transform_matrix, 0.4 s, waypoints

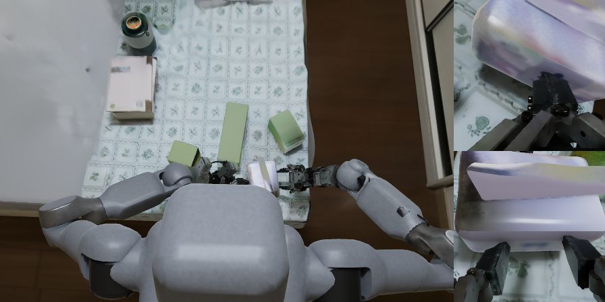R 310 -177 77, 9 69 -72, 95 15 26, 52. L 293 -69 73, 13 -81 -57, -81 -41 42, 0. Camera 19 -7 1353, 29 2 -96, 5 -100 0
right matrix: -0.286 0.954 0.086 0.310 0.709 0.151 0.689 -0.177 0.645 0.258 -0.720 0.077; gripper: 0.052
left matrix: 0.573 -0.810 0.127 0.293 -0.406 -0.414 -0.815 -0.069 0.712 0.415 -0.566 0.073; gripper: 0.000

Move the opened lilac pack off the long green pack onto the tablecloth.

right matrix: -0.285 0.955 0.077 0.305 0.695 0.151 0.703 -0.170 0.660 0.254 -0.707 0.056
left matrix: 0.572 -0.812 0.121 0.291 -0.399 -0.404 -0.823 -0.075 0.717 0.422 -0.555 0.054
